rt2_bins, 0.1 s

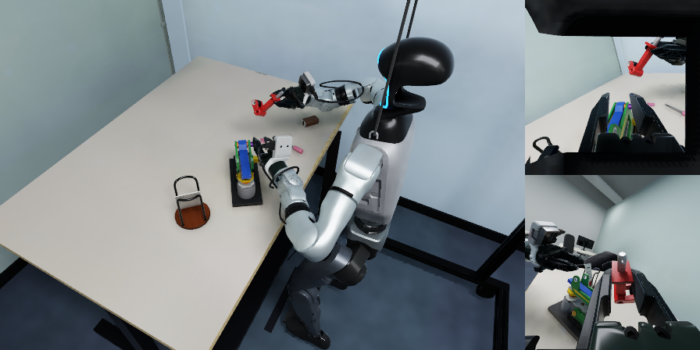R 323 -61 241, 35 88 33, 81 -46 36, 24. L 290 77 199, 82 -56 11, -51 -80 -31, 31. Camera -94 711 843, 35 -59 -73, -86 -52 1

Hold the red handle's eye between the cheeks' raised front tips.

0 128 128 128 128 128 128 255 130 121 128 131 120 131 161
